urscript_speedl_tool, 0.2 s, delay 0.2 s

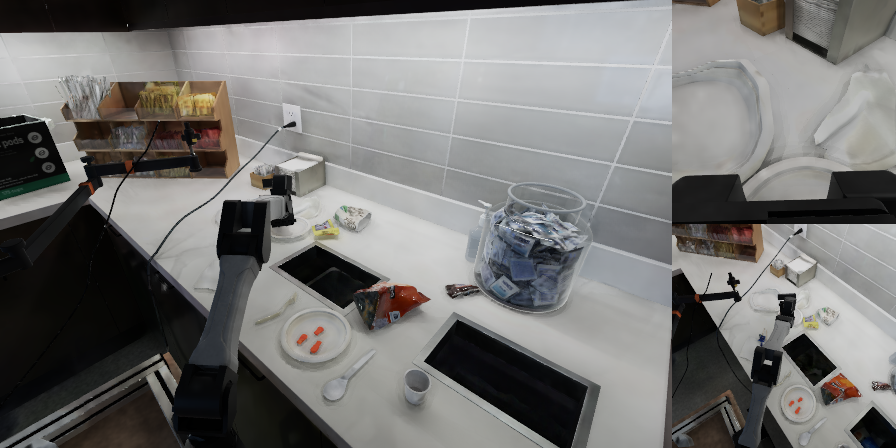R -191 561 985, -19 52 84, 97 -2 23, 21. Camera 575, -1 49 87, 100 2 0

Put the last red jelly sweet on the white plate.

speedl(in_tool([-0.002, 0.003, -0.002, -0.01, 0.00, -0.02]), a=5)
rq_move(182)
